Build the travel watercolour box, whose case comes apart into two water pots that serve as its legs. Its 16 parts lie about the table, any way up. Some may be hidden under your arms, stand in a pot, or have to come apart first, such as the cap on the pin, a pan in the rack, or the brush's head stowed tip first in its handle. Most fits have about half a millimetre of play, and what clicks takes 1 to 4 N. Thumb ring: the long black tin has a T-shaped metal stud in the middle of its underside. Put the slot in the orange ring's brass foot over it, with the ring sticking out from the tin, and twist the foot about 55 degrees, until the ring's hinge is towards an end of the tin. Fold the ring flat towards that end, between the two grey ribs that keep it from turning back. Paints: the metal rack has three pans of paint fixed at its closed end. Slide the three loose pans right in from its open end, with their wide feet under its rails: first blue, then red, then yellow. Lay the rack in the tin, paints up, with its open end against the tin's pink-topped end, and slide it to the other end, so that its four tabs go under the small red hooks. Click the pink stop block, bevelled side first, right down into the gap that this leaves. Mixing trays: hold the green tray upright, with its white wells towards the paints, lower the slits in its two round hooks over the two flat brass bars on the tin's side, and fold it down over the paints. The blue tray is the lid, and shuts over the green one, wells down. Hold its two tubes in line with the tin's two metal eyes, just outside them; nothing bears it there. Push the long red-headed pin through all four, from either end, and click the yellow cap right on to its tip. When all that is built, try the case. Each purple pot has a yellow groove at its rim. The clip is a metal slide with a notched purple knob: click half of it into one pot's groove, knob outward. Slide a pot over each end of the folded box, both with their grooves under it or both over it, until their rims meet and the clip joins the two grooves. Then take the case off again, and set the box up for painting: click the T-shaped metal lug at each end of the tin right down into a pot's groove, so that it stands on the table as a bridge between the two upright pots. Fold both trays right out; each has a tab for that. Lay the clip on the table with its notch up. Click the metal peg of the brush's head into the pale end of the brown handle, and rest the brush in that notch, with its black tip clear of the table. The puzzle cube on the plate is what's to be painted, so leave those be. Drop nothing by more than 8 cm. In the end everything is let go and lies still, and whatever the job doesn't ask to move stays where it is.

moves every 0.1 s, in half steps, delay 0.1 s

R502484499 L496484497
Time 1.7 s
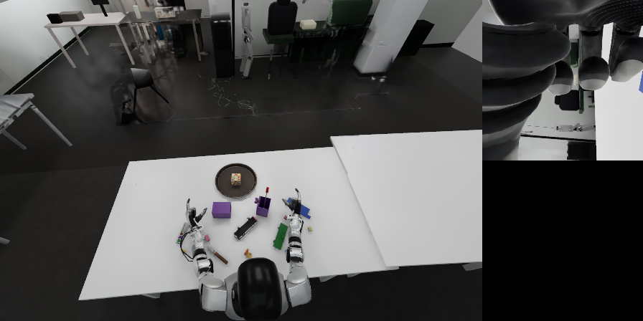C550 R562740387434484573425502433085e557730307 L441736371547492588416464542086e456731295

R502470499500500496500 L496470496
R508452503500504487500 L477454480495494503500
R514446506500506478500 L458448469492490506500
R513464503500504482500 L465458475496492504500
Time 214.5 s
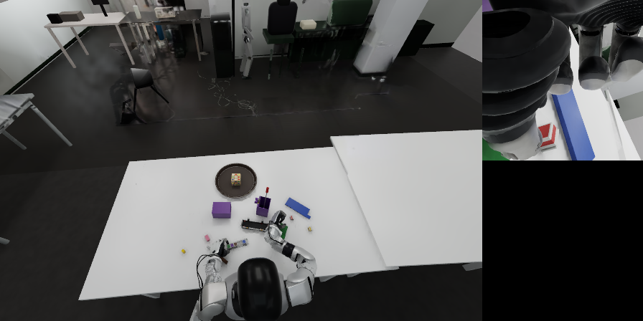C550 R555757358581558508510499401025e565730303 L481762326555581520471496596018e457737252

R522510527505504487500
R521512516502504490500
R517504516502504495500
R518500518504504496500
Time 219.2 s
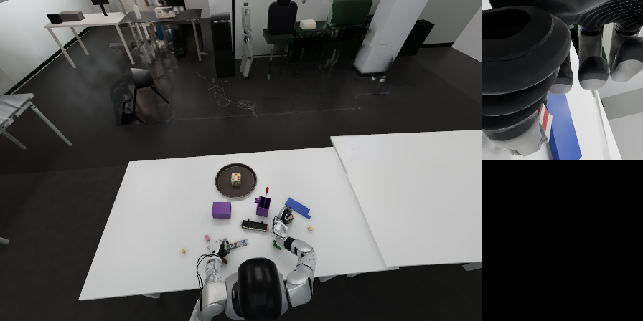C550 R566760365586550507508500400018e565724309 L481762326555581520471496596018e457737252

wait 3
R490494494499498507490
R480488487495496516490
R464482478492492529490
R452480470489492537490
R447482466488490544490
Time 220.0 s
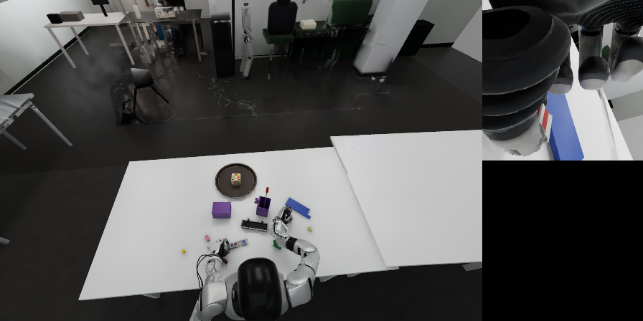C550 R563757363581559507510499401018e568722308 L481762326555581520471496596018e457737252

R445482465487488546490
R446486464487490546490
R446490462486490547490
R447492461486490547490
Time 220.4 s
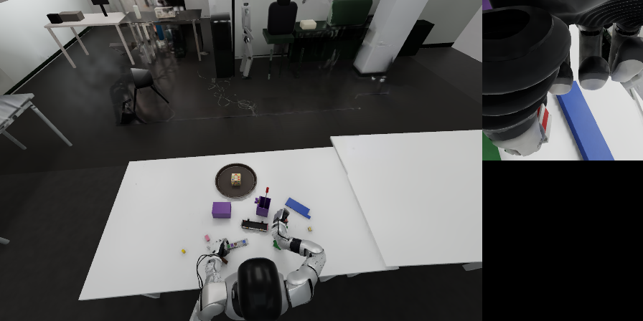C550 R554754357563578507517495402018e573718307 L481762326555581520471496596018e457737252

R449490460487490546490
R446492464487490546490
R446492464487490546490
R449494465487490546490
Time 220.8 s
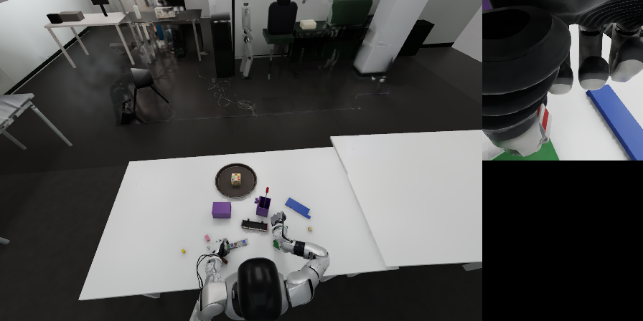C550 R546753350540592503524492403018e576718304 L481762326555581520471496596018e457737252

R449494465487490546490
R447496466486490545490
R446496467486490545490
R446498467489490546490
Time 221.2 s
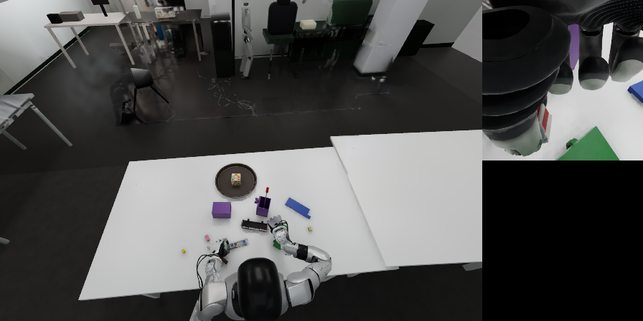C550 R537753344514599496531492405018e578720301 L481762326555581520471496596018e457737252

R443500466489488546490
R442502468489488546490
R438504470489488546490
R436508469487488546490
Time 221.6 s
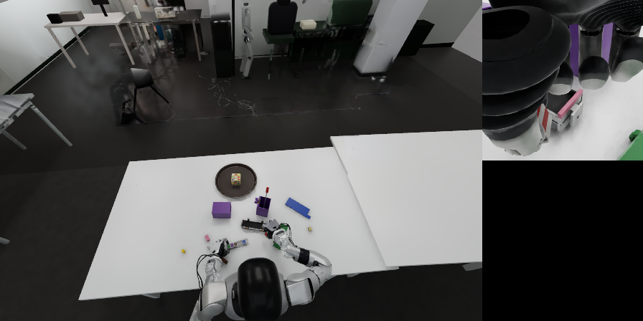C550 R528754339488599489539494408018e578724297 L481762326555581520471496596018e457737252

R437512473488490544490
R460508482492494529490
R465510488494494523490
R466514490495496521490
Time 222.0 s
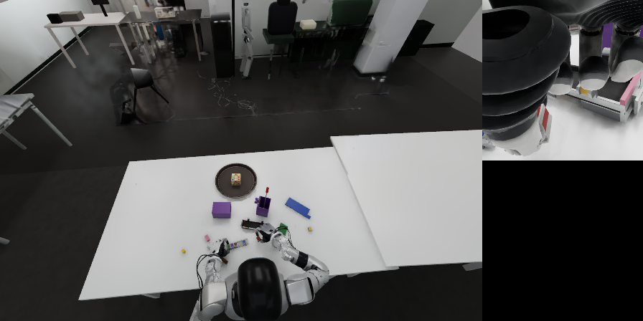C550 R519756335468593482544498410018e576729293 L481762326555581520471496596018e457737252

R465518488493496521490
R472514489494496519490
R478512491495496513490
R481510494495498509490
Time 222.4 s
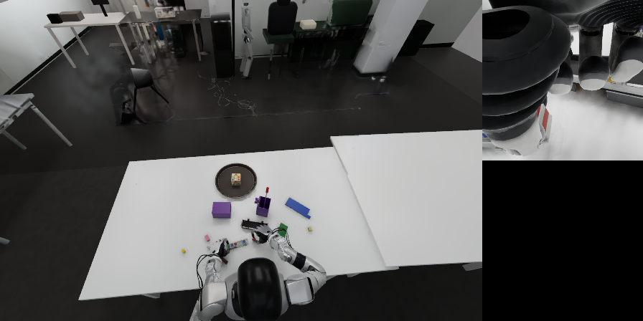C550 R514759334459589479546500411018e574731292 L481762326555581520471496596018e457737252

R482510495496498506490
R482510495496498506490
R482510495498498505490
R482508495498498505490
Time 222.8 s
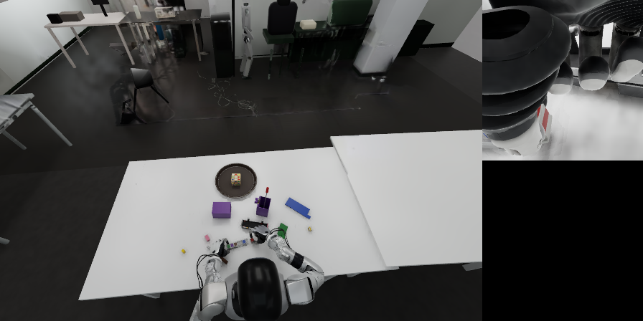C550 R511760334457587478546501411018e572733293 L481762326555581520471496596018e457737252

R488504495
R493500495
R495500494
R495500494
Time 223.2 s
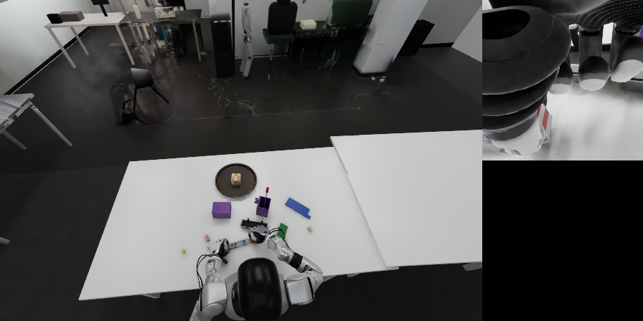C550 R510761335456587478547501412018e571733293 L481762326555581520471496596018e457737252

R495500494
R496500493
R497500495
R497500495
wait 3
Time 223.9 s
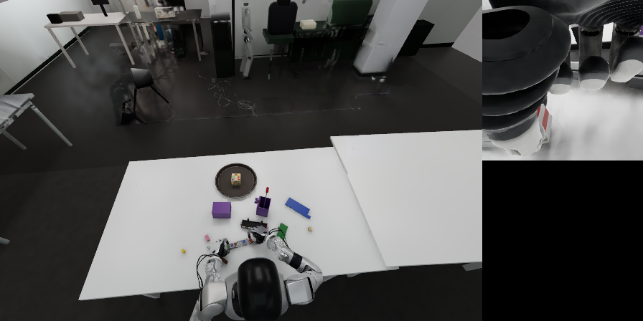C550 R509761334455586477547501412018e571734293 L481762326555581520471496596018e457737252

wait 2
R496502502503498496490
R494502505505498493490
R494504505506498495490
R499506507506500495490
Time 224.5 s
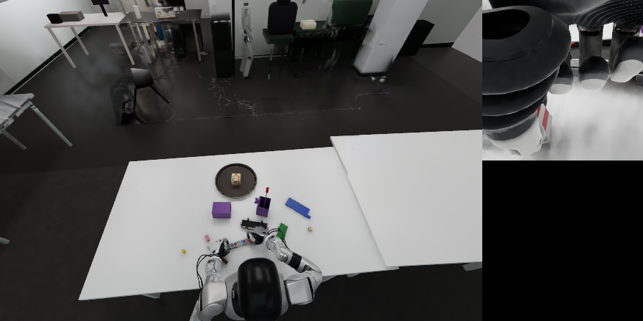C550 R508761333456587477548501413018e570734293 L481762326555581520471496596018e457737252

R501506506505500497490
R503508505
R504510504
R505512506
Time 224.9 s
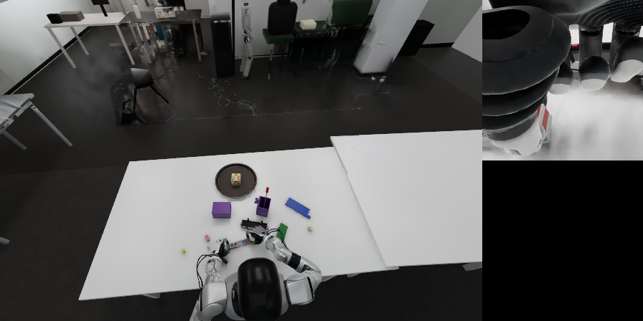C550 R507761334456587479549503413018e570734293 L481762326555581520471496596018e457737252

R505512506
R504512509
R504512509500504496490
R506512508500506496490
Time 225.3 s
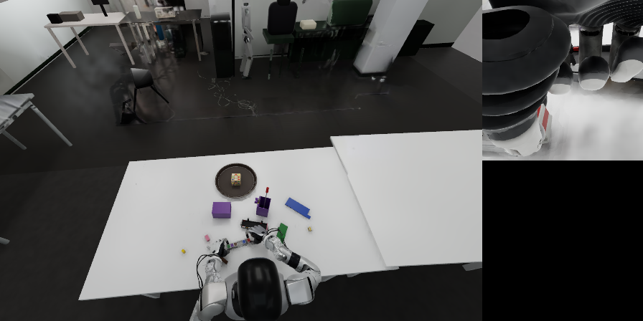C550 R507762335456587479549504413018e569734293 L481762326555581520471496596018e457737252

R503506505501514497490
R504506503501520497490
R505506502501524497490
R504506500501524497490
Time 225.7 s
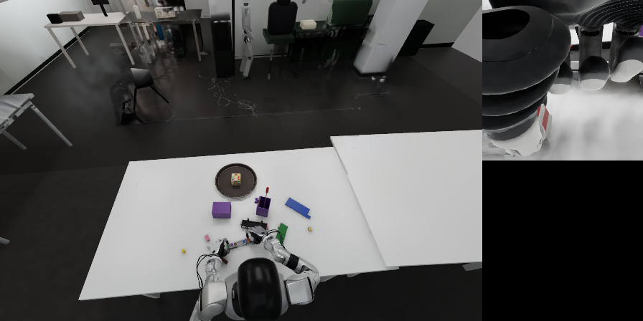C550 R507762335455587482542504410018e568736292 L480762326555581520471496596018e457737252

R504506500501524497490
R506506499501522497490
R505506497501518497490
R505506497504514498490
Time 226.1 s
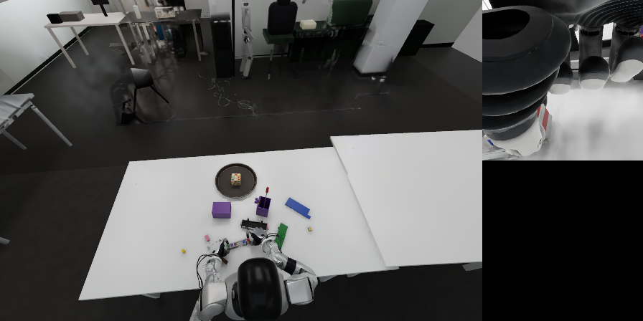C550 R506762335452587488530504405018e565738290 L480762326555581520471496596018e457737252

R504506496500510496490
R503506496496506496490
R501506497493502495490
R499506498493498495490
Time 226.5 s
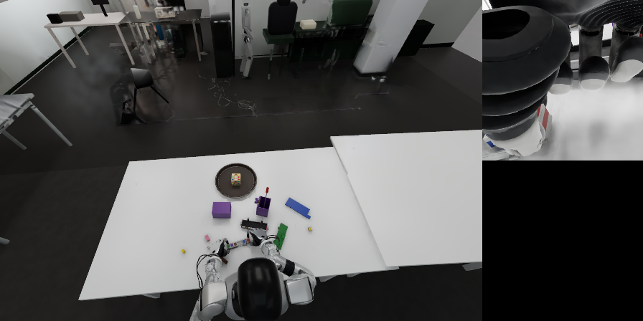C550 R506762334452587491525504403018e564739289 L480762326555581520471496596018e457737252

R498506496501496497490
R498506496506496499490
R496504497
R496504497499500498490
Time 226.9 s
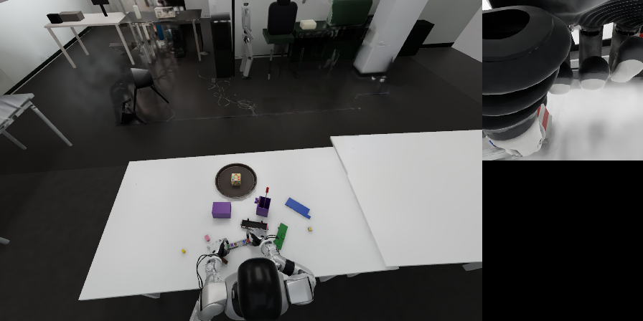C550 R506762334452587491526504404018e563739290 L480762326555581520471496596018e457737252

R496504496496502496490
R496504496495504494490
R496504496498500496490
R496504496
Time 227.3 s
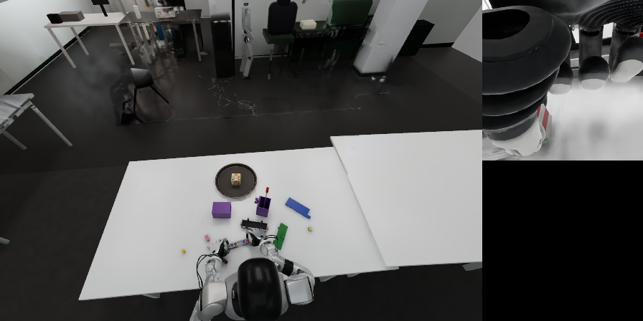C550 R505762334453588490524502403018e562739290 L480762326555581520471496596018e457737252

R496504496
R498504496
R498504496
R498504496
R498504496
R499504498
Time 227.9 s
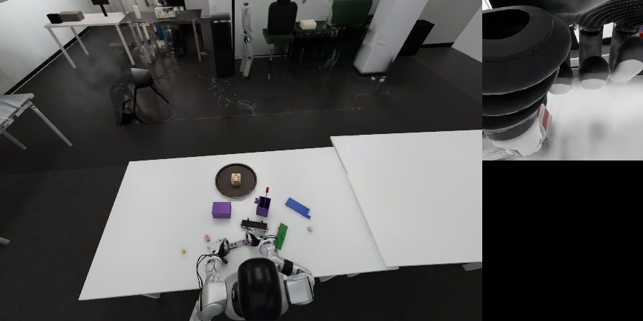C550 R505762334453588490525503403018e562739290 L480762326555581520471496596018e457737252

R501504497
R501504497
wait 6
R499502498
R497502499502500499514
R500502500502500499514
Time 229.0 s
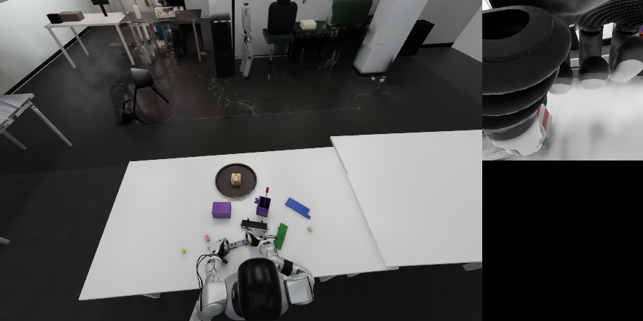C550 R505762334453588491525503403018e562739290 L480762326555581520471496596018e457737252

R500502500500500500509
R498496501
R498496501
R498496501
R507498505 L501502497
R516498510 L501502497
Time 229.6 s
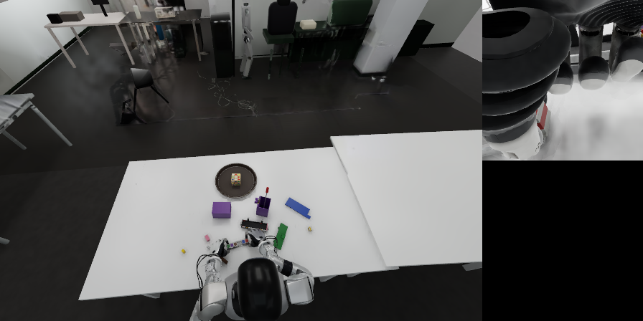C550 R505763333454588490526503403023e562739290 L480762326555581520471496596018e457737252

R522500513
R529500517
R519494515503502501474
R506488513506502504474
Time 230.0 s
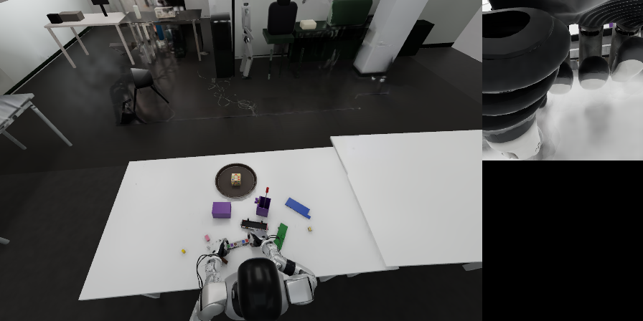C550 R508765334455588488526501404015e565739289 L480762326555581520471496596018e457737252

R501488511506502504500
R498488510506500504500
R499486512506500504500
R499486512505502502500
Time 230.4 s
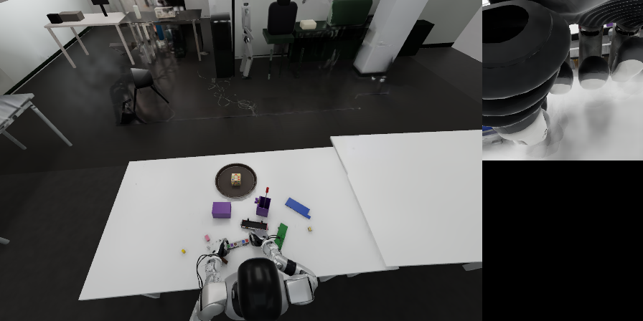C550 R509765334454588488526501404000e565738289 L480762326555581520471496596018e457737252

R490488507
R480492501
R478496495
R478498495
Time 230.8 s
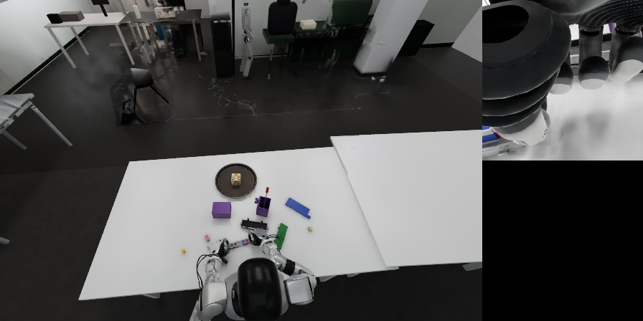C550 R507763335453588490525502403000e564739290 L480762326555581520471496596018e457737252

R480498496
R480500496
R487500497
R494500501
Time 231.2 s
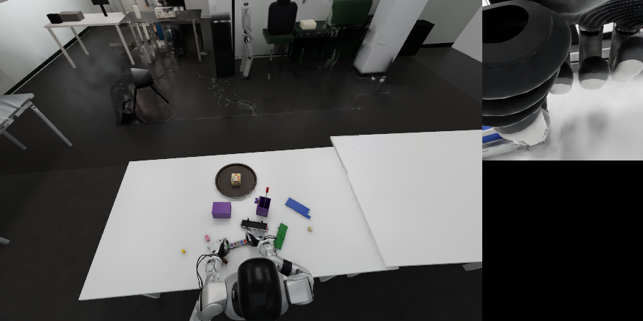C550 R504763334453588490525502403000e561740290 L480762326555581520471496596018e457737252

hold
hold
R506496504
R512496505
R509494505
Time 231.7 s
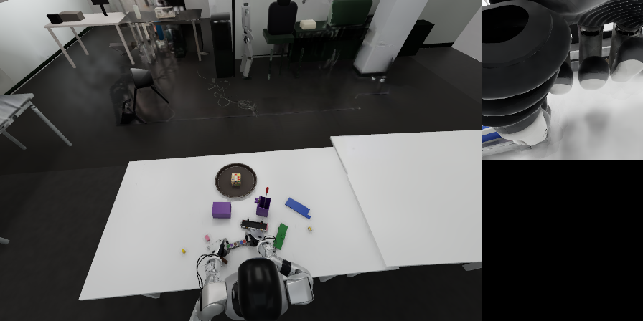C550 R504764334454588490525502403000e561740290 L480762326555581520471496596018e457737252

R511494504
R513496503
R513496503
R507496501
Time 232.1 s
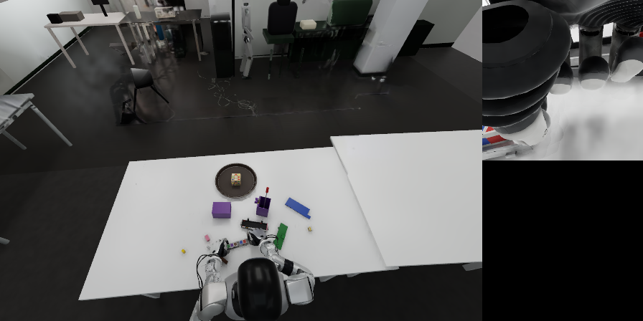C550 R506763335454589491525503403000e563739290 L480762326555581520471496596018e457737252

hold
hold
hold
hold
hold
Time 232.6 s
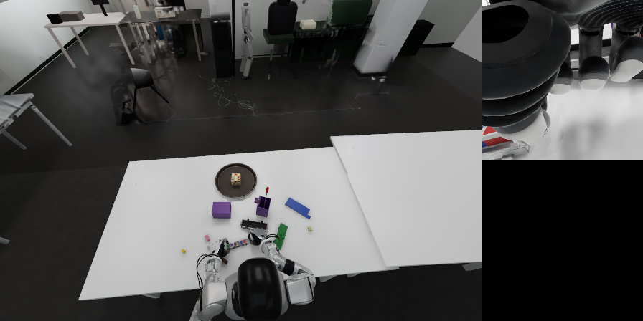C550 R507763335454588491525503403000e564739290 L480762326555581520471496596018e457737252

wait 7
R508486503500500500529
R518470505501500497529
R538458510503502487517
R552450514506504477500
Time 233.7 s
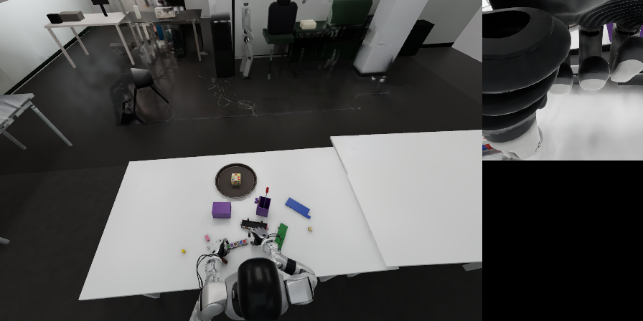C550 R509760335455589489526502403024e566737291 L480762326555581520471496596018e457737252

R563450518510504466500
R565458515509504460500
R545474509506504472500
R545482509506506472500
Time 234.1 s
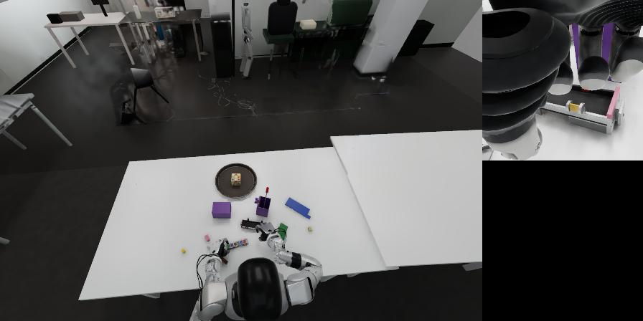C550 R520752338474596494525501403025e571730298 L480762326555581520471496596018e457737252

R553482512508506467500
R567480518513508458500
R565484515512506456500
R563488515511506454500
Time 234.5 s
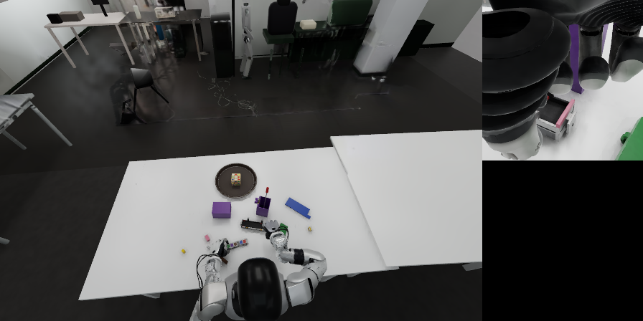C550 R530750339495600498523499403025e575723302 L480762326555581520471496596018e457737252

R564490517511506454500
R567496518511506454500
R567498518513506454500
R568500520513506454500
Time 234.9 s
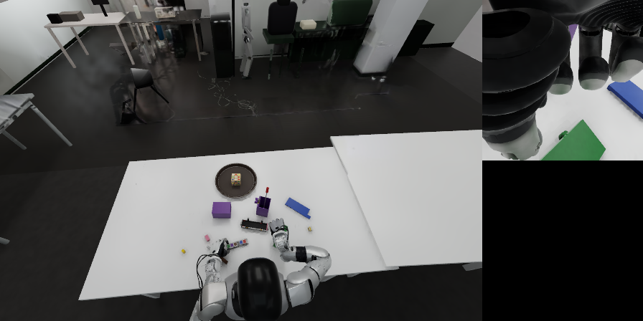C550 R541749341522598502520497402025e577718303 L480762326555581520471496596018e457737252

R568500520513506454500
R571504521512506452500
R571506521514504451500
R573508522514504451500
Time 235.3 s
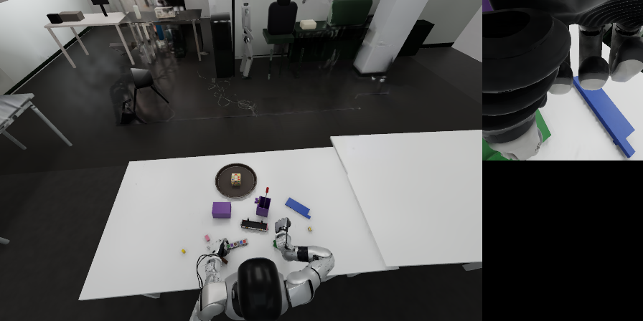C550 R552750343547588505517497401025e579716302 L480762326555581520471496596018e457737252

R577510520514504451500
R580518521513504454500
R580520521513504454500
R560512517510504466500
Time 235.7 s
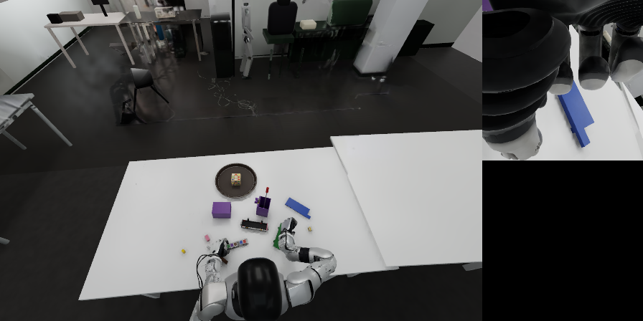C550 R565754345570571509514498401025e581716300 L480762326555581520471496596018e457737252

R552510514509504473500
R546512513507502479500
R548514512507502479500
R542510513506502481500
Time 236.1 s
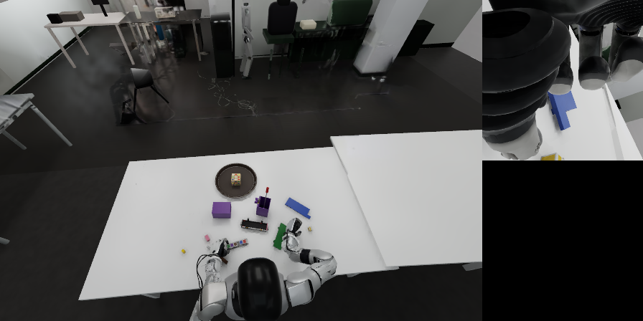C550 R573757347580559510513499401025e581717299 L480762326555581520471496596018e457737252

R529506510505502487500
R526504507505502491500
R524506504504502494500 L499502498
R524506504504504494500 L501502497
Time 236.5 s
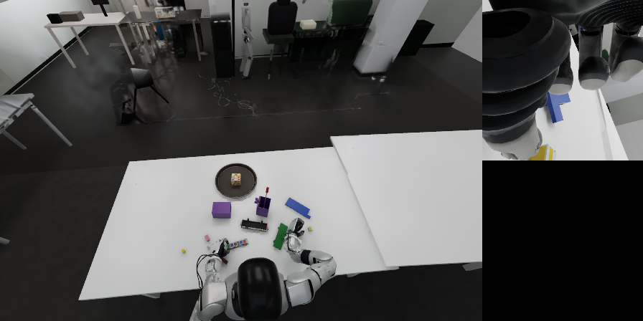C550 R578759348584554511513500401025e581719298 L480762326555581520471496596018e457737252

R522506505504504494500
R523504506502502495500
R525504505502502495500e499496507
R522502505502502495500e497494508 L501504497
